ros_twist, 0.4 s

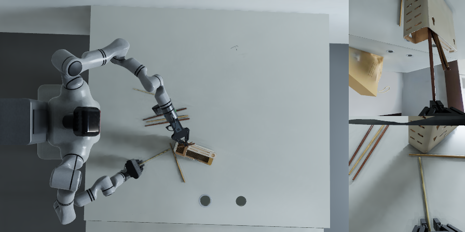R 255 -233 18, 44 23 -87, 45 -89 0, 18. L 478 -106 322, 45 -85 -28, 88 47 -1, 4. Camera 363 2 1999, 4 1 -100, 100 0 4

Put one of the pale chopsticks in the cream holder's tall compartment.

right_twist: {linear: {x: 0.001, y: 0.000, z: -0.015}, angular: {x: 0.00, y: 0.00, z: -0.01}}
right_gripper: {position: 0.006}
left_twist: {linear: {x: -0.006, y: 0.001, z: -0.162}, angular: {x: 0.00, y: -0.01, z: 0.00}}
left_gripper: {position: 0.000}
